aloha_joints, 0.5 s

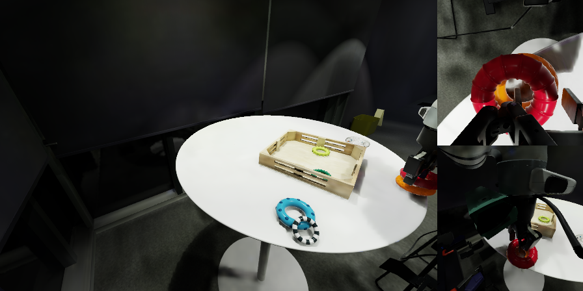R joints -14 -3 -9 -159 -7 156 -6, 356 -147 39, 0 -1 -100, 18 98 -1, 51. Camera 279 552 403, 77 -42 -48, -49 -87 -4
[-0.243, -0.048, -0.164, -2.782, -0.116, 2.721, -0.102, 0.57]

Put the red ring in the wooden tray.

[-0.238, -0.057, -0.166, -2.786, -0.116, 2.717, -0.101, 0.57]
